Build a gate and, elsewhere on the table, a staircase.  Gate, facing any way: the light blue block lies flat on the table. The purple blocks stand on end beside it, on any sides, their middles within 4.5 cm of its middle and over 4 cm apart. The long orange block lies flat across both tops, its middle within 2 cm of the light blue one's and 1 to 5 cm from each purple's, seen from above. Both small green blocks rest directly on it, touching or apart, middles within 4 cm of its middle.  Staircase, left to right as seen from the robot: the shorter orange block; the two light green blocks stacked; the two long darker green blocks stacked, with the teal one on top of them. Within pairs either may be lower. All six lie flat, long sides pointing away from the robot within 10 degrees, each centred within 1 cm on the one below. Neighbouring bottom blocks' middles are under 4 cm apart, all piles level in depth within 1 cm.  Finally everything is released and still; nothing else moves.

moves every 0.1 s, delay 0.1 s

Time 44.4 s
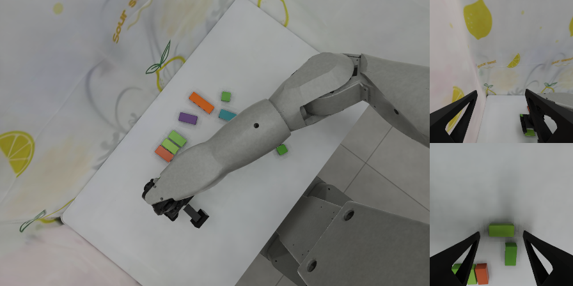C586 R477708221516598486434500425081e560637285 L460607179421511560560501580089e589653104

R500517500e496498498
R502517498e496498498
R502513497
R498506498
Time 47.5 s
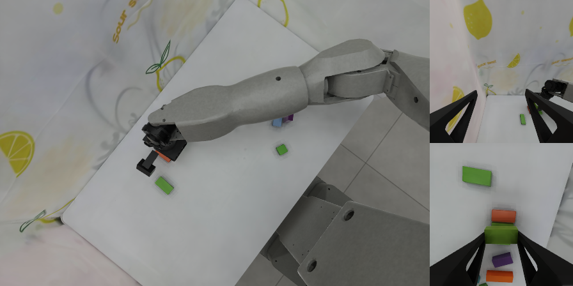C586 R463703259487598484418499558055e576643291 L460607179421511560560501580089e589653104

R503518502499504499490e505513485
R502515498e503512485
R502514495
R502509495
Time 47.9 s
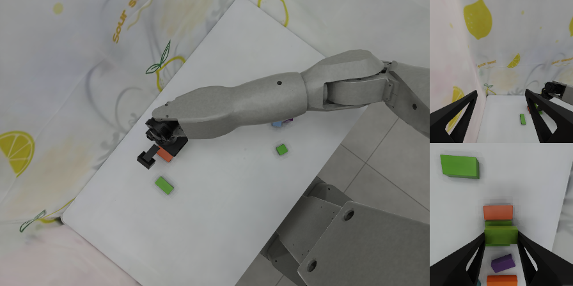C586 R464709260487598484421500561055e577646288 L460607179421511560560501580089e589653104

R500504499
hold
hold
hold
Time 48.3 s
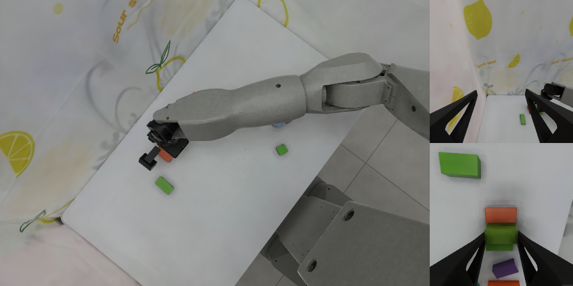C586 R464710260487598483421500561055e577647287 L460607179421511560560501580089e589653104

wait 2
R500500500500500500519
R500501500500500500519
R500494500500500500518
R500488499
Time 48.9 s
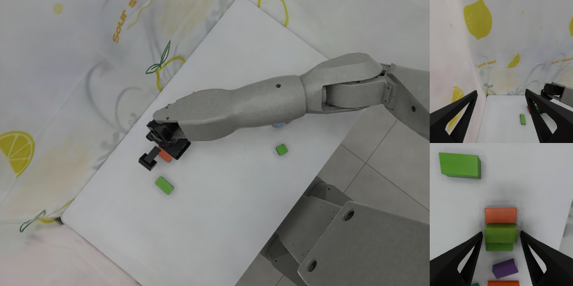C586 R464710260487598483420500561073e577647287 L460607179421511560560501580089e589653104

R499478493498501501510e503502499
R497470488497501503510e504504496
R494476473493502507506
R496488458489502509500
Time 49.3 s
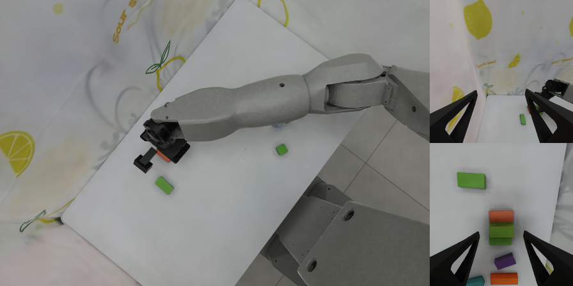C586 R461698255479595478422498563082e580650282 L460607179421511560560501580089e589653104

R497504443485503510500
R498513435484502510500
R498517441486502509500
R499518450488501507500e515524451
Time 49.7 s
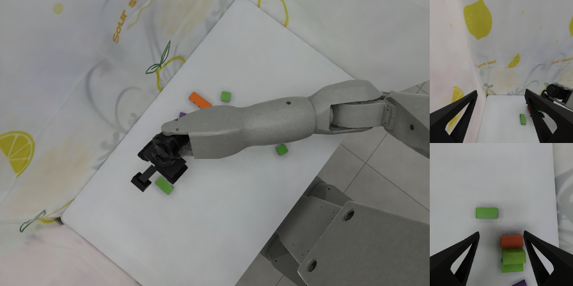C586 R459701235467587463424498565082e584657271 L460607179421511560560501580089e589653104

R499513469492501505500e510515464
R499510483496501503500
R500504493
hold
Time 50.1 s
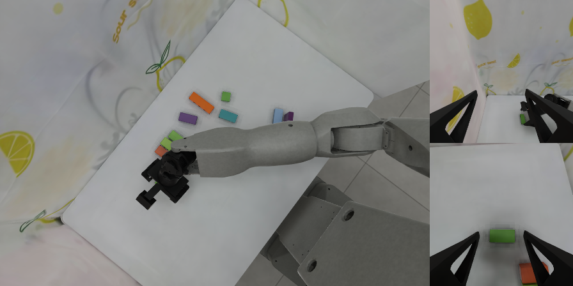C586 R458705225462582456424500565082e587662260 L460607179421511560560501580089e589653104

R499500503
R500501503
R500500502
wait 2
R500504502
R500509502
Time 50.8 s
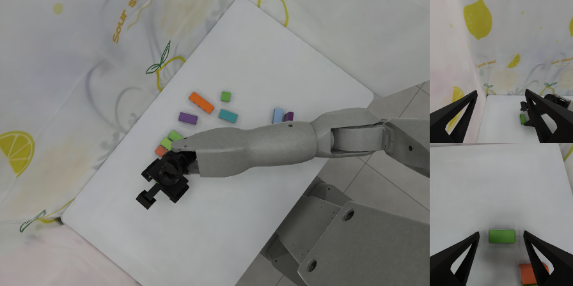C586 R458705226462582457424499566082e587662260 L460607179421511560560501580089e589653104

R500515502
R501518500
R501516499
R501514497
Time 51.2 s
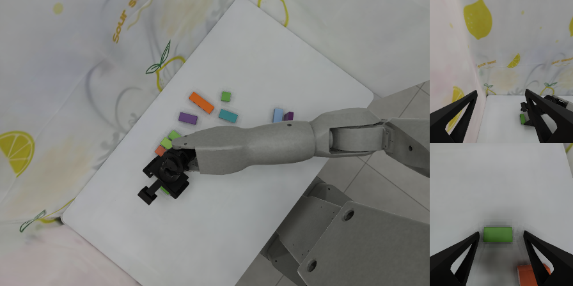C586 R458712229462582458425499566082e587663260 L460607179421511560560501580089e589653104

R501509495
R500504495
R500502496499500499460
R500502497499500499460
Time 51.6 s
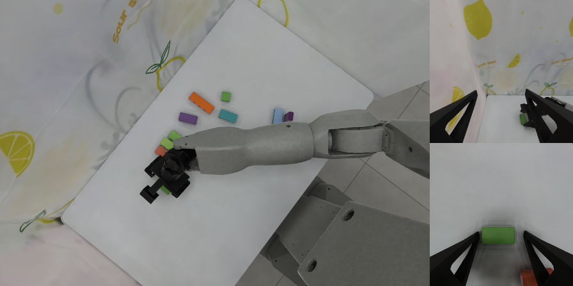C586 R458714228462582458425499566069e587663259 L460607179421511560560501580089e589653104

R500501497499500500460e500502493
R500500497499500500460e501502493
R501500495499500500460
R502501494499499499460
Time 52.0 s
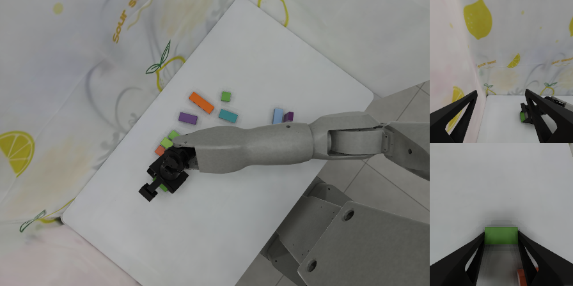C586 R458713229461582458425499566057e587663258 L460607179421511560560501580089e589653104

R501501496
hold
hold
hold
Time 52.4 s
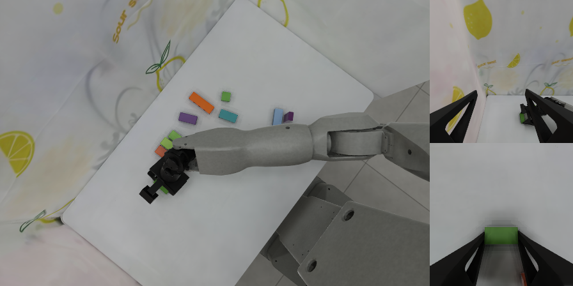C586 R458714227462582457425500566057e587663258 L460607179421511560560501580089e589653104

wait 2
R501495500
R501489500
R502479507
R503472514
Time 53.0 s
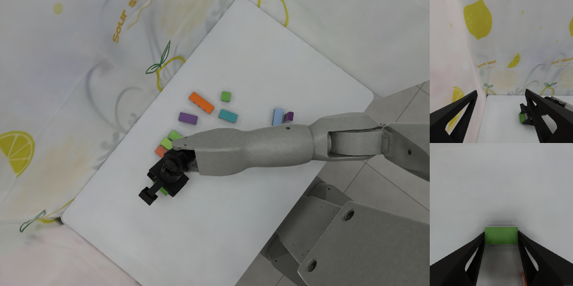C586 R458710226463581455424501566057e587663259 L460607179421511560560501580089e589653104

R508474531501499501490
R510477547
R514485561502499501490
R517490567502498500490
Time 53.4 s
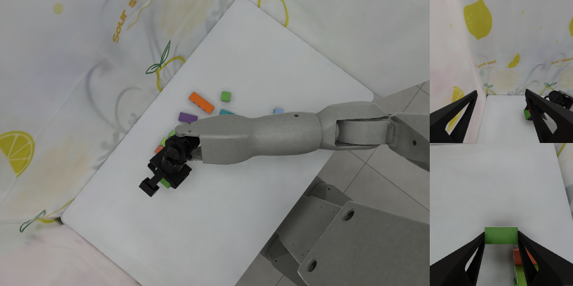C586 R463701242464581455423501564057e591660269 L460607179421511560560501580089e589653104

R518496566501497500490
R517499564
R513503551501499500490
R512507539
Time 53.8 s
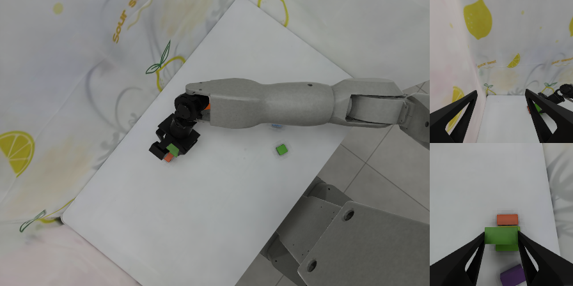C586 R469700262464581454421500562057e596658278 L460607179421511560560501580089e589653104

R507511522
R503513510500499500490
R500510503
R500507501
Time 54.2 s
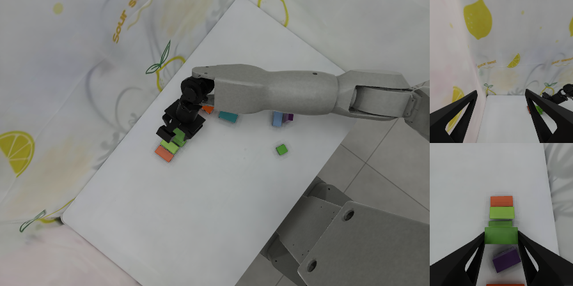C586 R471705269466582454421501561057e598656281 L460607179421511560560501580089e589653104

R498505499
R497505497
R496505495
R495504494
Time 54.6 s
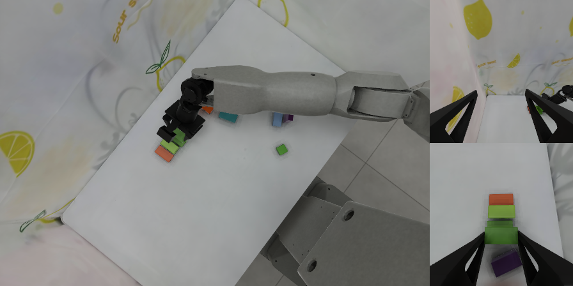C586 R470707268465582454421501561057e597657281 L460607179421511560560501580089e589653104

R496504496
R497505498
R498505500
R499503500
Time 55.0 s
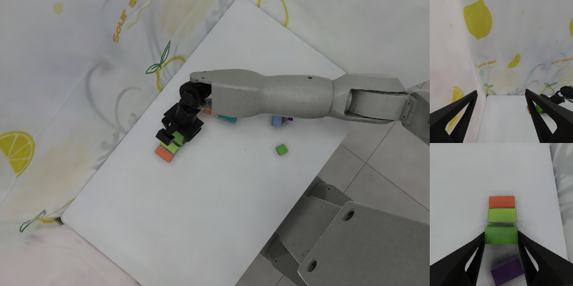C586 R470709267465582454421501561057e596657280 L460607179421511560560501580089e589653104

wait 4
R499499500
R499499499
R499500498
R499501497
R499500498
R500500499
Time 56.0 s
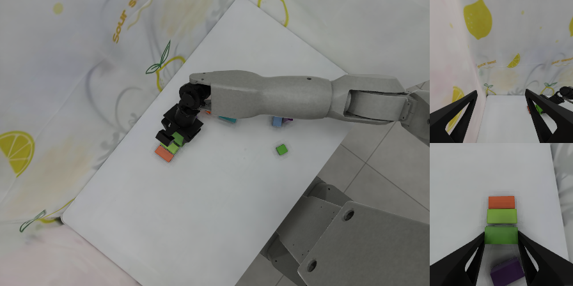C586 R469709266465582454421500561057e596657279 L460607179421511560560501580089e589653104

hold
hold
R500500501501500500519 L500500501
R500501501501500500519 L501501501
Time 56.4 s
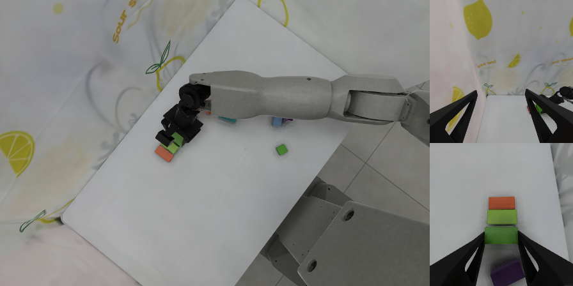C586 R469709266465582454421500561058e596657279 L460607179421511560560501580089e589653104

R500494500500500500517 L502503504500501501500
R500487500 L503505506501502501500
R501479501499501501500 L506512512501504501500
R503475501 L507518515500505501500
